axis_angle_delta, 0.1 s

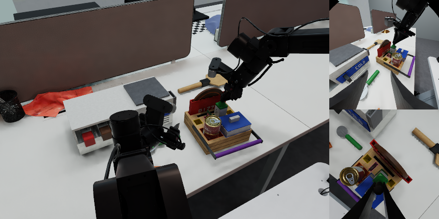R 358 -117 144, 32 27 -91, 65 -76 0, 17. L 310 118 169, 49 -83 -26, -86 -51 -1, 49. Camera -113 349 631, 68 -35 -65, -45 -89 0

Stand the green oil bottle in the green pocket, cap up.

right position: 0.1 0.0 -0.8; rotation: -0.18 -0.83 -0.53 0.1; gripper: 0.0
left position: 0.0 0.0 0.0; gripper: 5.0
